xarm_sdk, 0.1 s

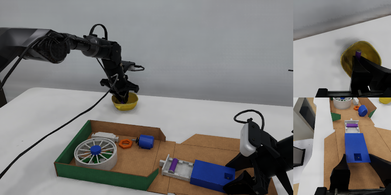R 271 -180 24, 10 69 -71, 99 -15 0, 64. L 586 169 34, 36 -8 -93, -22 -97 0, 13. Camera -167 -73 435, 88 18 -45, 20 -98 0
right.set_servo_cartesian([270.9, -179.9, 23.9, -179.8, -44.5, 81.2])
right.set_gripper_position(544)
left.set_servo_cartesian([585.6, 169.4, 34.4, -180.0, -21.7, -13.0])
left.set_gripper_position(110)

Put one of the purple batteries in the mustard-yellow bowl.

right.set_servo_cartesian([270.9, -179.8, 23.9, -179.8, -44.5, 81.2])
right.set_gripper_position(199)
left.set_servo_cartesian([586.7, 171.1, 30.6, -179.9, -21.8, -12.9])
left.set_gripper_position(0)
